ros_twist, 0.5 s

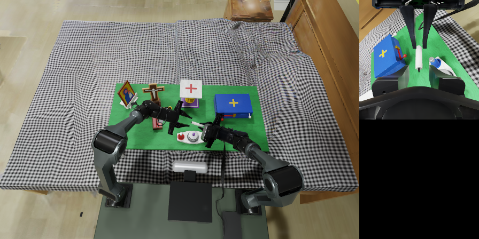R 322 -75 441, 54 63 -56, -82 26 -51, 12. L 334 -10 454, 7 -82 -56, -82 27 -50, 33. Camera -138 21 1347, 47 1 -88, 5 -100 2

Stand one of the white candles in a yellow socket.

right_twist: {linear: {x: 0.000, y: 0.000, z: 0.000}, angular: {x: 0.00, y: 0.00, z: 0.00}}
right_gripper: {position: 0.005}
left_twist: {linear: {x: -0.001, y: -0.033, z: -0.015}, angular: {x: 0.02, y: 0.00, z: 0.01}}
left_gripper: {position: 0.033}
